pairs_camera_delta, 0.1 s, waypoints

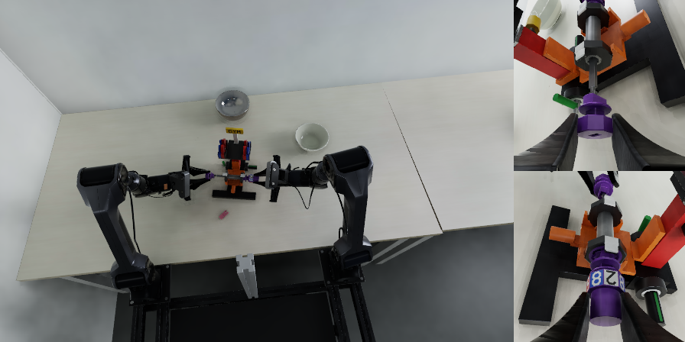R 4 28 1053, -83 4 55, 9 -98 20, 22. L -187 17 1063, 83 -13 55, -6 95 32, 26. Camera 998, -1 -47 -88

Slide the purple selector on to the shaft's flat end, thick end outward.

R: position x=+0 y=-1 z=+0 rotation rx=+0.1 ry=-0.6 rz=+0.0 grip=-22 | L: position x=+6 y=-2 z=+0 rotation rx=+0.2 ry=-0.1 rz=+0.2 grip=-26
